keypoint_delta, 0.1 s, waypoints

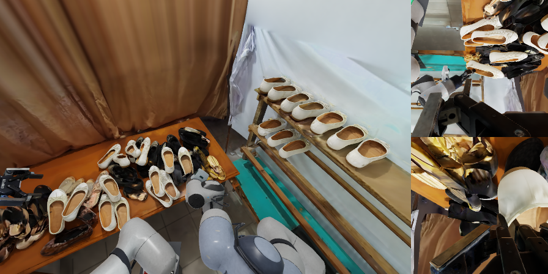R -55 921 549, -11 62 77, -98 6 -18, 9. L -623 627 304, 61 71 36, -51 0 86, 88. Camera 1092, 2 73 68, 100 -3 0

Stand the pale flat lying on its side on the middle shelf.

R507505495493510490511510492 L501500499498500501498501501
